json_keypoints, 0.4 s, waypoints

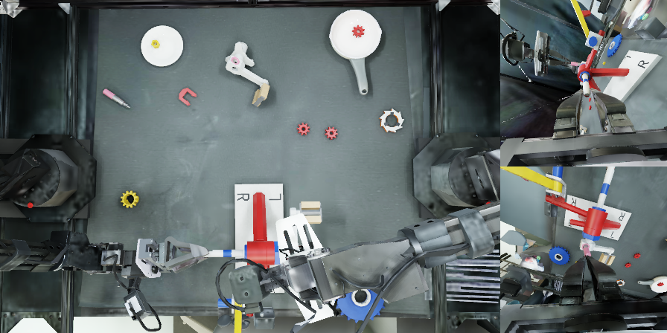R -148 -82 214, -13 3 -99, 96 27 -12, 0. L -149 93 144, 2 -100 1, -39 -2 -92, 14. Camera -21 -3 832, 6 1 -100, 0 -100 -1
{"right": {"points": [-132.7, -86.1, 332.6, -157.9, -84.7, 214.8, -138.8, -79.3, 212.5]}, "left": {"points": [-151.7, 212.8, 142.7, -156.0, 92.6, 127.9, -142.5, 93.1, 159.3]}}

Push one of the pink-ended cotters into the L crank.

{"right": {"points": [-133.5, -86.2, 327.5, -158.7, -85.5, 209.8, -139.6, -80.2, 207.4]}, "left": {"points": [-151.7, 212.8, 142.7, -155.0, 92.6, 130.4, -143.6, 93.0, 156.9]}}
